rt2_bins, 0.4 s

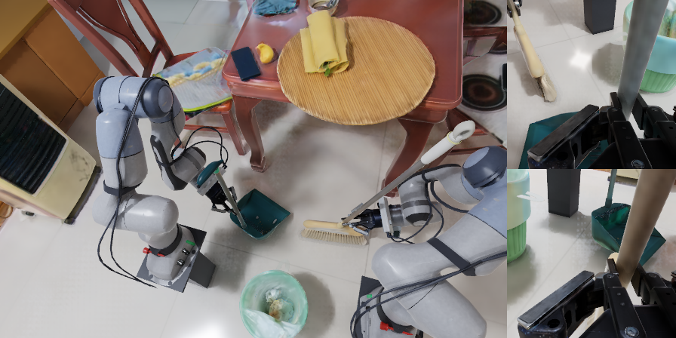R 305 -208 228, -26 92 -29, 94 30 13, 19. L 208 225 310, -32 -79 -52, -93 38 0, 19. Camera -182 -162 1498, 43 27 -86, 30 -94 -15

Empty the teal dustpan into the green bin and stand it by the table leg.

0 151 129 128 129 128 115 255 128 128 128 128 128 128 255
